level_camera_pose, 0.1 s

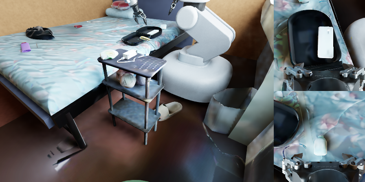R 324 258 1630, -40 91 8, 20 0 98, 103. L 44 287 1330, 39 89 25, 66 -8 -75, 103. Camera 407, -1 61 79, 100 2 0
R581564657460591508520500598103 L511572583539589525566492425103

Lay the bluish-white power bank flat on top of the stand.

L520573587540589521564489424103
